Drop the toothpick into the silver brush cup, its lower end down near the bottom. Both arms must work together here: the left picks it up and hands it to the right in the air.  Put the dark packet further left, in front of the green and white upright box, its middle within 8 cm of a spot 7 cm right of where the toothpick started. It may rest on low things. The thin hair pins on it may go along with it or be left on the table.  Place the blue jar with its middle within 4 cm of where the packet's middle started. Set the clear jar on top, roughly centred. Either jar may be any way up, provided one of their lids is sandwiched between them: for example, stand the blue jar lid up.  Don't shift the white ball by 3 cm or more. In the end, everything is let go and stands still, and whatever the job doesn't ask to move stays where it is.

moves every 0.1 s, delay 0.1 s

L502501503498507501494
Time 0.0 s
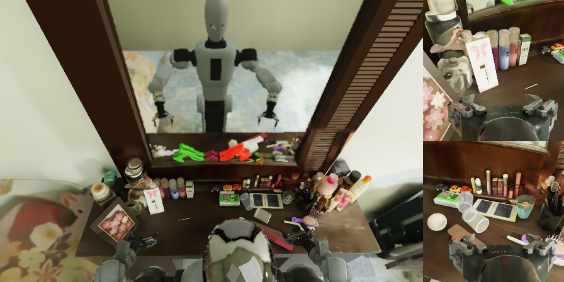C550 R599782350477558578596501528102e595740205 L428777348519557580597502475102e427730201

L504503505497513503494
L507502512495522506484
L513501517493530506487e410473549
L515501519492533507479e407464565
L517507516491534508485
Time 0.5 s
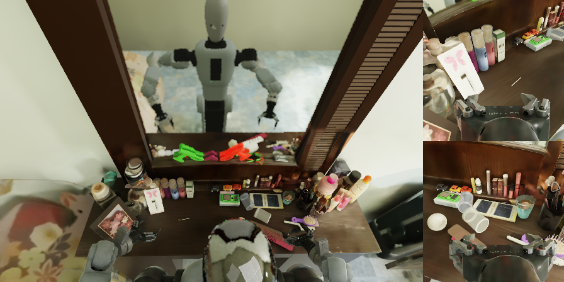C550 R599782350477558578596501528102e595740205 L435777353543565562579505440084e401722219

L522515517492534508473
L524524517492533508480
L527538517493527506469
L525546519494520505478
L510534508495510504486
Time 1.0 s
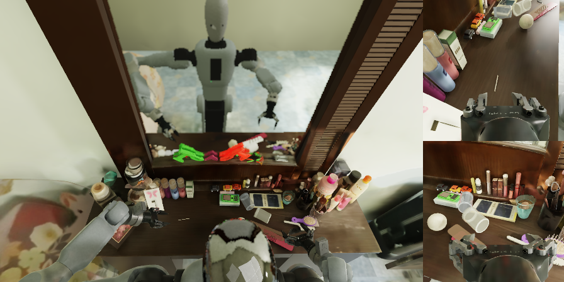C550 R599782350477558578596501528102e595740205 L451788362560577523533503406045e373698267

L505529510497506504484
L516533514497507502487
L515525514498507503487
L509516511499504502493
L504508506
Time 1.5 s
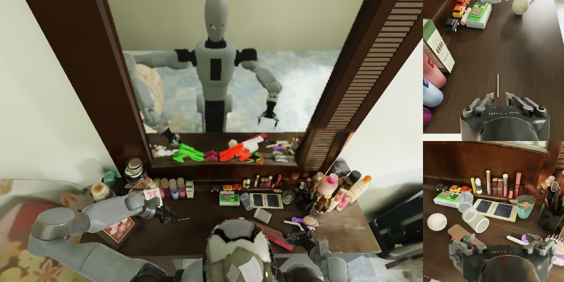C550 R599782350477558578596501528102e595740205 L459802367558580512520500402023e380677306

L501502503
hold
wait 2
L501502501
L502505500
L502506499
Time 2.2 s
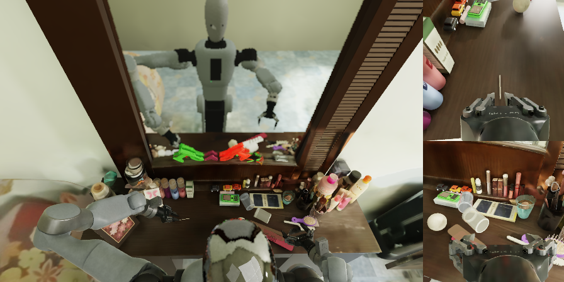C550 R599782350477558578596501528102e595740205 L459804369558581511519500402021e382677310

L502504500
L502504501500500500495
L501505501500500500495
L501506500
L501503500
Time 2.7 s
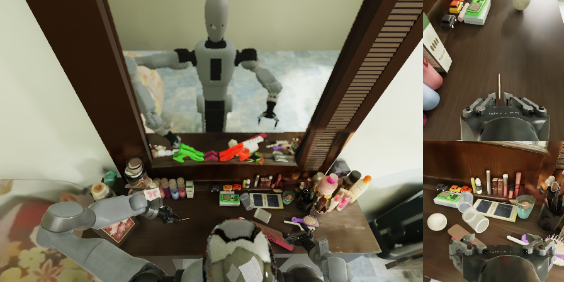C550 R599782350477558578596501528102e595740205 L460806368558581511519500402017e382678312

L501503500
L500505500
L500506500
L499507500
L500500500500500500500
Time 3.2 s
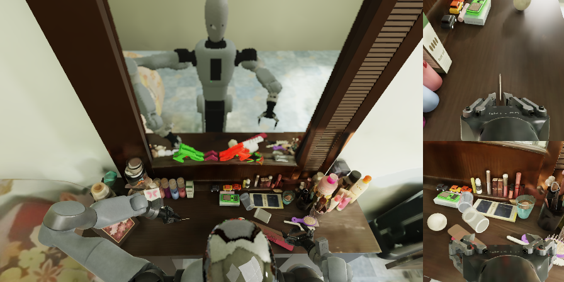C550 R599782350477558578596501528102e595740205 L461807369559580511519500402017e383679313

L500500500
hold
hold
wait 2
R490502500498500505494 L500501500500500500493
R480504500496501510494 L500503500500500500493
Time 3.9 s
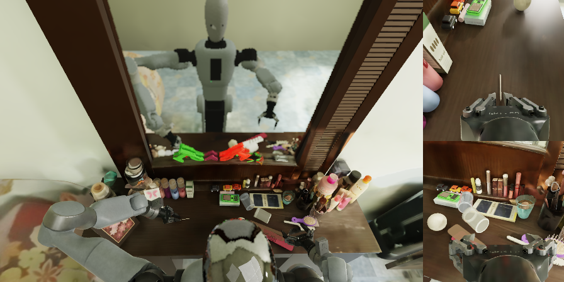C550 R598782350476558578596503528101e597740206 L461807369559580511519500402016e383679312

R463501505493501518483e510508511 L500503500500500500485
R451497510491501525486e547486515 L500502500500500500489
R443494514490501527476
R439499511487500528483
R437498513488499527477e537505536 L500489501
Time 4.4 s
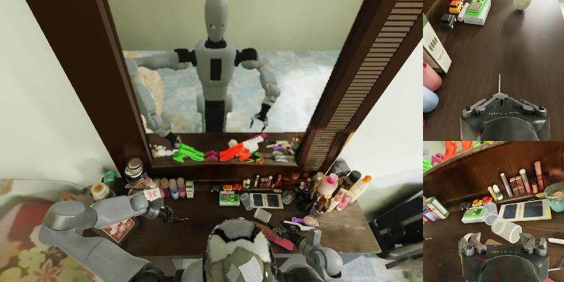C550 R575780356455553572586546521076e610739213 L461808369559580511519500402001e383679312

R440497515490500525485 L500477500
R438498514491501523480 L516470500502499496499
R437499513492501522486e495529529 L532469499502497492499
R436501511493501520483e494526528 L551471500503496488499
R438506509493500517489 L562474504504496486499
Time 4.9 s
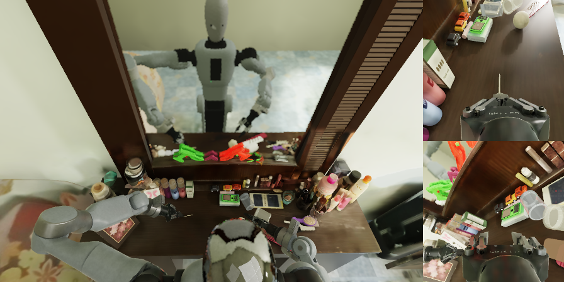C550 R544779364435538566557581509046e616749228 L470796370564575515522501403001e381678308

R437507508494500516487 L559479500503497487499
R439508509495501514491e480526525 L551481503503497489499
R448507507496501512490e490518525 L536486503501498492499
R456508504496499509493 L524490503501499495499
R469506504497499506494 L510495503
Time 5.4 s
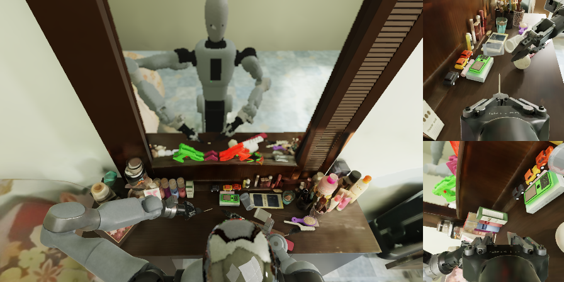C550 R515782370428526564535594502029e609761240 L494786371576561523529500404001e383680313

R480503504498500505500e500506514 L504498499
R491502503e507500510
R497503499
hold
hold
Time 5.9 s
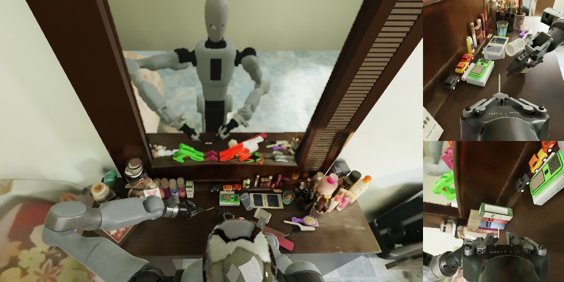C550 R508783371426523563529596500025e607765245 L496785372577560523529500404001e383681314

hold
R493502505
R486503510
R483502512501501500500
R484502511e498506518
R490502505500500500475e506501515
R497502501500499499475
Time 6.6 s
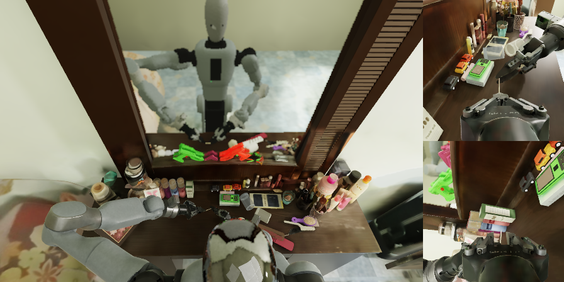C550 R502784376426522564529596500019e604768250 L496785372577560523529500404001e383681314

R500502500500500500486
hold
hold
hold
hold
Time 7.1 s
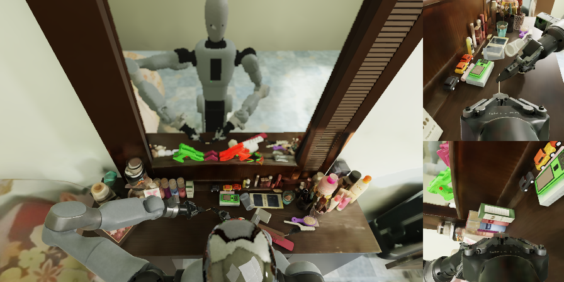C550 R502785376426523564530596500001e605768252 L496785372577560523529500404001e383681314

L499501499500500500525
L499501499500500500525
L500500500500500500519
Re507498505 L500500500500500500506
R510494500500500498499e514494504 L497498499
R519487500501500495499 L494495498
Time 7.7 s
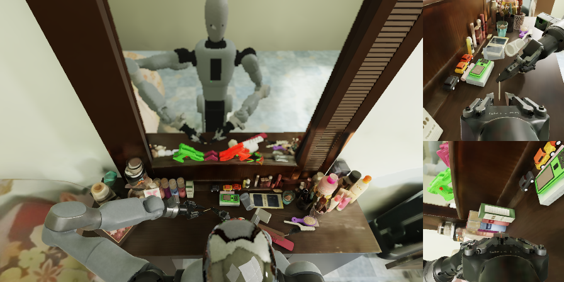C550 R502784375427523564530596500001e608766252 L496785371577560523529500404024e383681312

R537480500504501491499 L489491496
R549478498505501488499 L487488495
R560484496505501485499 L482485494
R564490493505501484499 L478482494500499499500
R567497491505502483499 L474481497501497497500
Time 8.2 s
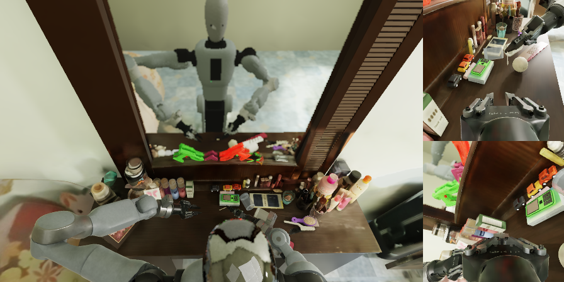C550 R525776374433533567548588504001e623754247 L488779369577560523529500404025e378681302

R567498490506502482499 L472481500502497497500
R568498490506501482499e535439479 L469483498501497497500
R567498491505501483499e525441476 L468483498502496496500
R567500492504502483499 L470486498502495496500
R568499492504502483499 L473487497502496497500
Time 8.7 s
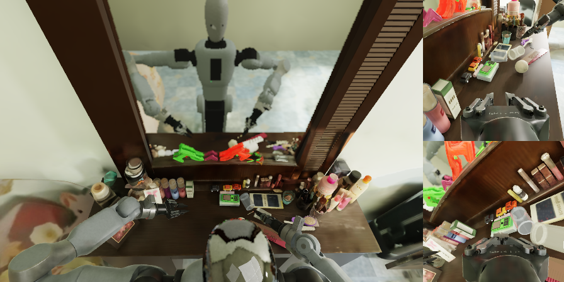C550 R559775368448545572572569510001e639727235 L473771368579554528534499406025e372689278

R568499491505502483499 L477488497502497497500
R569499492505503484499 L479490496502497497500
R570500492503503485499e490473472 L483492497501497498500
R571499493503503486499e492473478 L486493500501497499500
R571499492504502485499 L491494501
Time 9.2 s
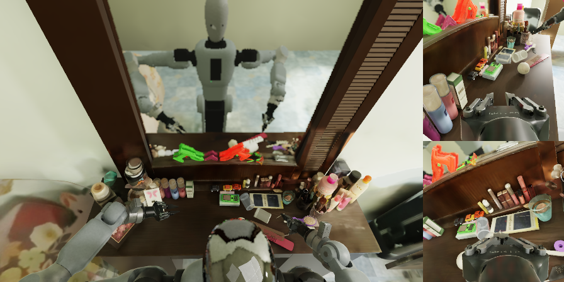C550 R592774362463552577589544512001e635712219 L462766365580550534539499408025e373699262

R572500492504503485499 L493496501
R571500493504504486499 L496497501
R571499492504503487499 L498498501
R571499492504503487499
R572499492504503486499
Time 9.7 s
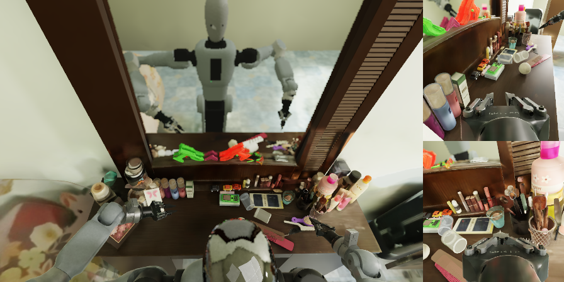C550 R626773357479554581597519512001e630705211 L460765366580550535540499408025e373701259

R561499493503503488499
R552499494502503490499
R535498496502502493499
R525498497501501496499
R512499498
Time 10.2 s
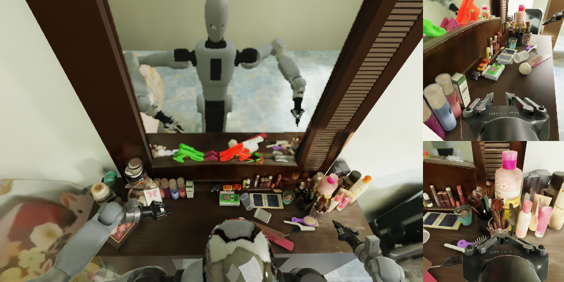C550 R650772353491553584599502510001e629703210 L460765366580550535540500408025e373701259

R507500499
hold
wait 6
R500500510
R499500520
R496499533
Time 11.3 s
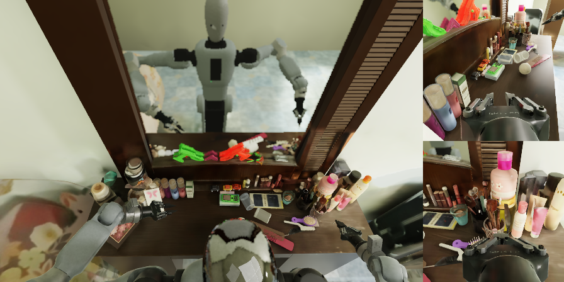C550 R652772355492553584600500510001e631703212 L460765366580550535540500408025e373701259

R496500541
R496501542
R497503537
R498512523
R499519510e506507513
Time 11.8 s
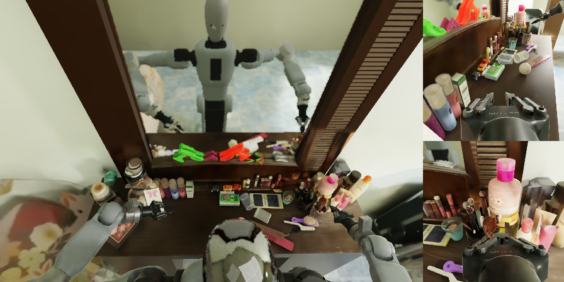C550 R652772374491553584599500510001e641706226 L460765366580550535540500408025e373701259

R500523502e502508507
R500521502
R500518502
R501517501
R501509500500501500514
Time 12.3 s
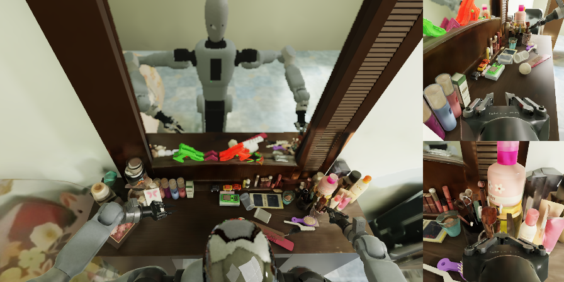C550 R651782376491553584599501510001e644708230 L460765366580550535540500408025e373701259

R500504499500501500510
R499500500500500500507
hold
hold
hold
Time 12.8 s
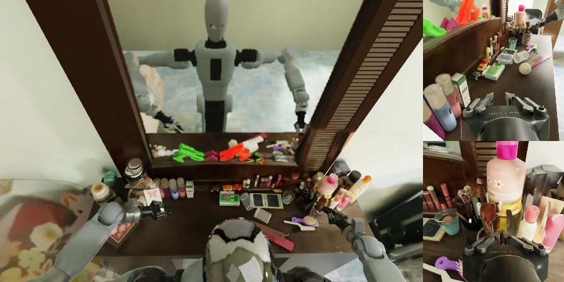C550 R652784376492553584600500510010e643708230 L460765366580550535540500408025e373701259

R501494491500499499500
R502488482
R508478469498499498500
R510471460497497498500
R500473466497493495507
R488483474495489492507
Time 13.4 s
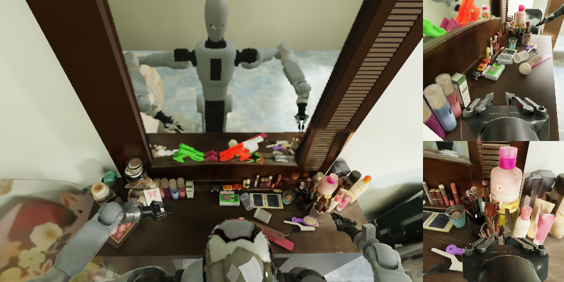C550 R653775363489556582599497515011e638704221 L460765366580550535540500408025e373701259

R462496491491480489520
R447508505488474485517
R434513516487469485527
R433516519487468486519
R437517524488469488527e530495577
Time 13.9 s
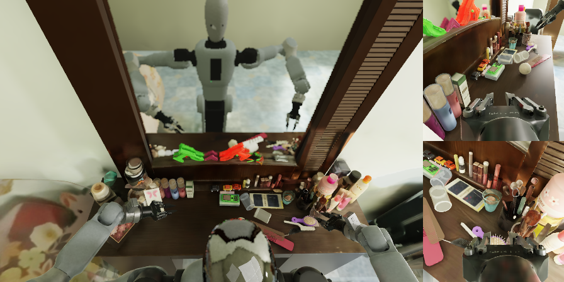C550 R631777363474576560581483556041e646695233 L460765366580550535540500408025e373701259

R439517528490470490519e524497586
R445516534492471492525
R447517535491472494517
R450517537492473495523
R451517539493474496516
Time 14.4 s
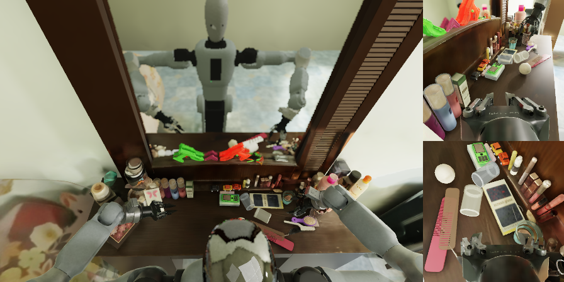C550 R601785379462589527537488592077e655691278 L460765366580550535540500408025e373701259

R456521534493478496519
R460524530494481496513e465493580
R477534520496489498509e471498555
R493541514499496498500
R503536506
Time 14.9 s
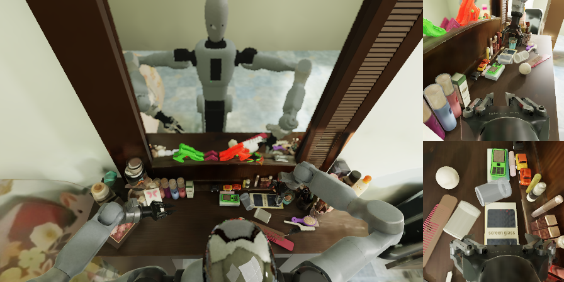C550 R582797394460592506504496600100e645689316 L460765366580550535540500408025e373701259

R501525502
R501511503
R501504500e497495505
Re497494504
hold
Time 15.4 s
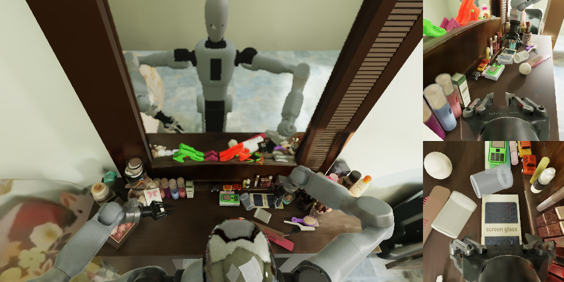C550 R582806395461592505504497600100e642691321 L460765366580550535540500408025e373701259

hold
hold
R499502501
R499505501
R500507500
R501505499
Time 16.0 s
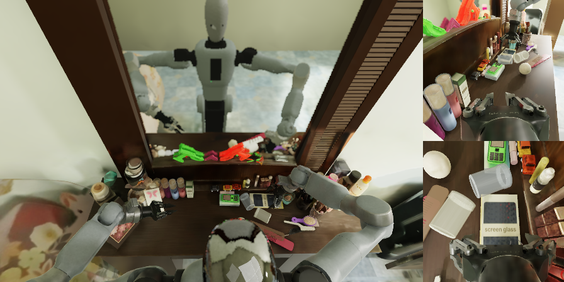C550 R582807395461592505504496600100e641691322 L460765366580550535540500408025e373701259

R501505500e495493506
R501506501e494492508
R503507501
R502504501
R501505500
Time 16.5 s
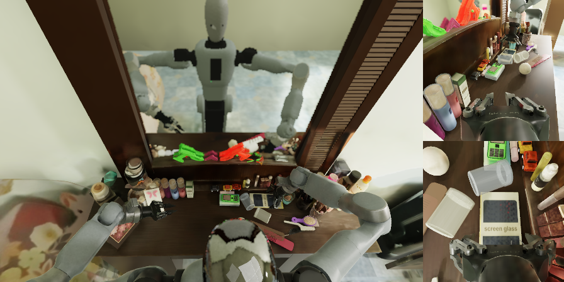C550 R582809396461592505504496600100e640689324 L460765366580550535540500408025e373701259

R500506500
R501506499e495496506
R501506500e494495507
R502505501
R501505501
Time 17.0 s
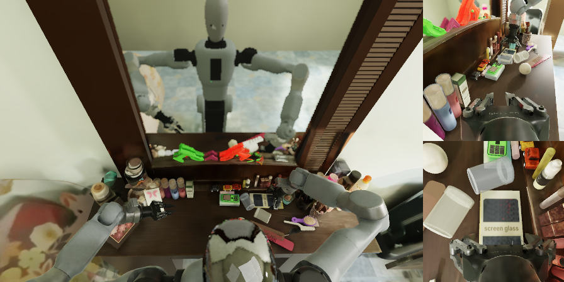C550 R582812396461592505504497600101e638688326 L460765366580550535540500408025e373701259

R501506500
R500500500
hold
hold
hold
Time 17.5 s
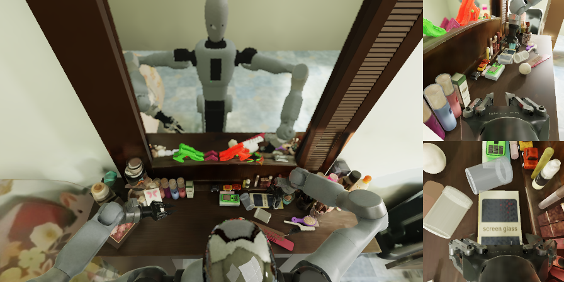C550 R582812396461592505504496600102e638688327 L460765366580550535540500408025e373701259

hold
R500499500498499500500
R500497500496499500500
R501498502497500500460
R501499502499500500460
R500499501500500501460
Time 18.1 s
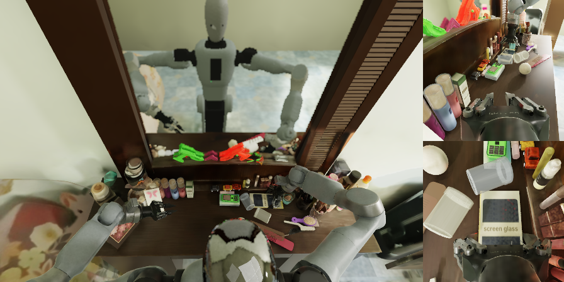C550 R582811396461592501503501600090e637688328 L460765366580550535540500408025e373701259

R500500501501500501460
R503497502500501504460e500496499
R505494502500501509460e503498497
R506488503500501510490
R502483501500501511490
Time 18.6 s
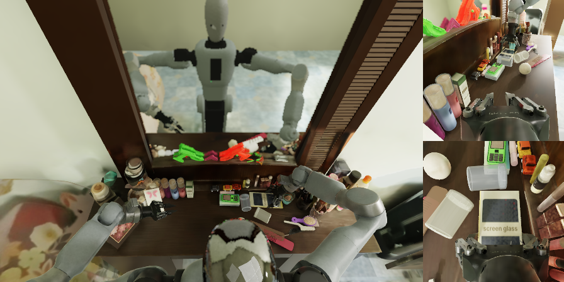C550 R581809396453588501503500600087e637687327 L460765366580550535540500408025e373701259

R493473500500500508490
R488465499500500504490
R476453495501499501490
R471448487501497499490
R459461482501496499490
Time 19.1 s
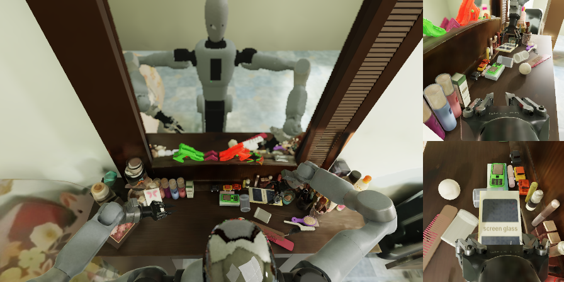C550 R576793394446584501503501600087e640683323 L460765366580550535540500408025e373701259

R451478481501498499490
R442493476
R437498476500497499490
R437501475500497499490
R437502475
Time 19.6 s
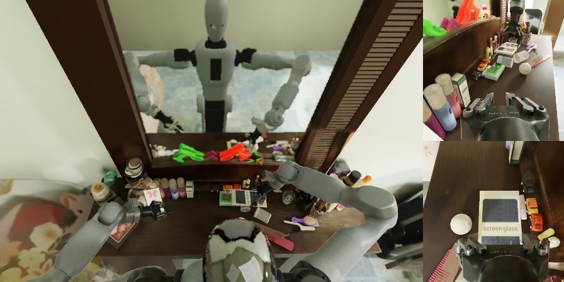C550 R549785386449586501500500600087e637678326 L460765366580550535540500408025e373701259

R438503474499498499490
R438503474
R437502475500498499490
R438503475
R437503475500498499490e455497530
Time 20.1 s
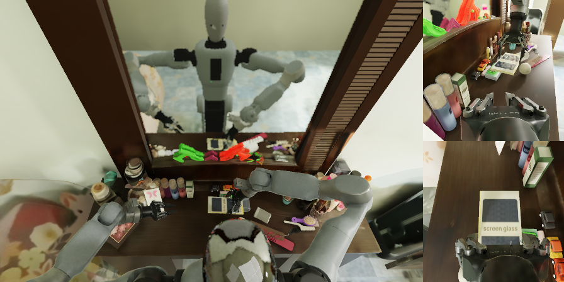C550 R517787376451587500500500600087e624679340 L460765366580550535540500408025e373701259

R438504475e448494529
R445513478500497499490
R449522481
R463535489500500499490e454514518
R476543494e459513513
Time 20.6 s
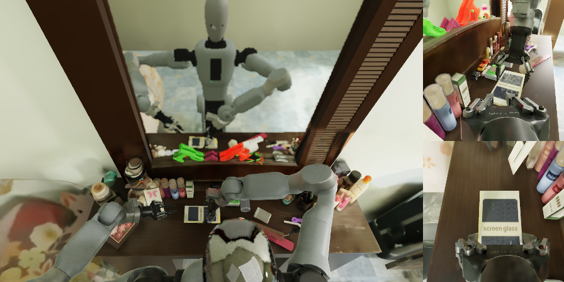C550 R488794367452588499497500600087e602683353 L460765366580550535540500408025e373701259

R490540500
R495533500
R497521501
R499515501e487499502
R499507502500500500515e488492502
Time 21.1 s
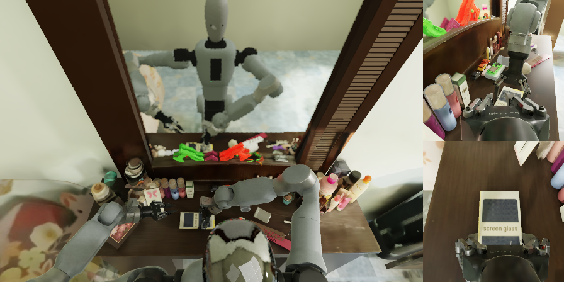C550 R483809366453588498497500600088e590689358 L460765366580550535540500408025e373701259

R501503502500500500514
R501501503500500500512
R500500502500500500505
R500500502
hold
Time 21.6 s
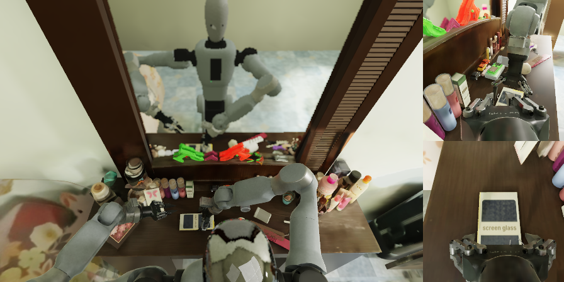C550 R483811366453588498497500600100e588687358 L460765366580550535540500408025e373701259

hold
R505491501500502500500
R509483500500504499500
R521471498499511498500
R530462495499518497500
R541463493499528496493e538470484
R545467490498536496493e534470483
